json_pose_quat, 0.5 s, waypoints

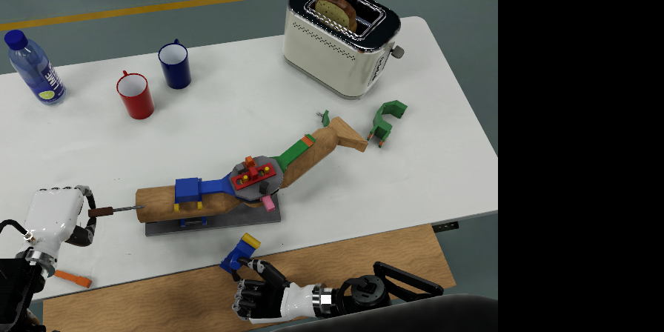R 306 18 75, 90 43 2, -24 56 -80, 19, tips -58 127 175, -65 171 193, -64 126 142, -82 132 131, -102 138 120. L 425 261 145, 26 -42 -87, 95 -4 31, 13, tips 20 128 183, 22 179 192, 28 136 142, 50 141 136, 71 145 129. Camera 98 30 867, 46 -8 -89, -17 -99 0
{"right": {"position": [0.306, 0.018, 0.075], "rotation": [0.695, -0.440, 0.543, -0.169], "gripper": 0.019, "thumb": [-0.058, 0.127, 0.175], "index": [-0.065, 0.171, 0.193], "middle": [-0.064, 0.126, 0.142], "ring": [-0.082, 0.132, 0.131], "little": [-0.102, 0.138, 0.120]}, "left": {"position": [0.425, 0.261, 0.145], "rotation": [0.254, 0.720, 0.644, -0.043], "gripper": 0.013, "thumb": [0.020, 0.128, 0.183], "index": [0.022, 0.179, 0.192], "middle": [0.028, 0.136, 0.142], "ring": [0.050, 0.141, 0.136], "little": [0.071, 0.145, 0.129]}}

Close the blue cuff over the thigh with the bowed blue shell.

{"right": {"position": [0.327, 0.062, 0.085], "rotation": [0.718, -0.579, 0.297, -0.248], "gripper": 0.000}, "left": {"rotation": [0.253, 0.720, 0.645, -0.044], "gripper": 0.000}}
